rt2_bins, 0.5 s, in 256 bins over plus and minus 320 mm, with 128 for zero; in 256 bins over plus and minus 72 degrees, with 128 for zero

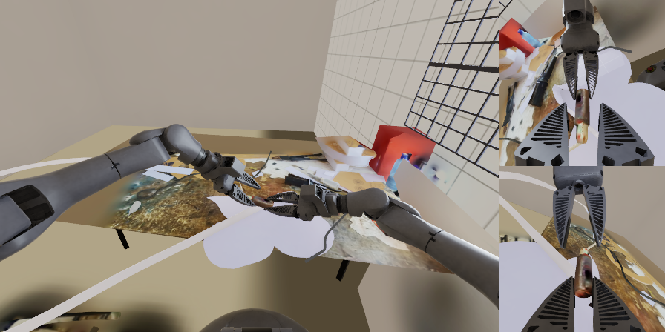R 461 -54 95, 42 83 -37, 87 -25 42, 32. L 447 8 148, 22 -66 -72, -83 27 -49, 58. Base. Camera -119 26 599, 86 0 -50, 0 -100 1

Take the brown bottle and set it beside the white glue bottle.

0 125 129 135 128 128 128 255 132 125 121 125 129 125 128 128 128 128
